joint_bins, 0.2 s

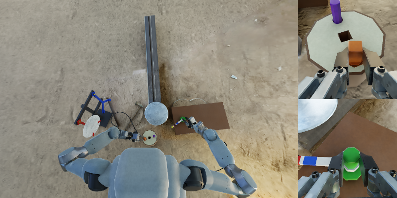R joints -87 28 19 94 37 -2 -24, 399 -320 200, 59 49 -64, 64 -77 1, 22. L joints 50 -39 34 -91 -14 -11 39, 230 26 142, -8 -82 -57, -99 10 0, 18. Camera 79 -26 1516, 36 1 -93, 0 -100 -1

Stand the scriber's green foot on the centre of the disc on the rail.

128 128 128 128 128 128 128 0 128 127 128 129 128 128 128 0
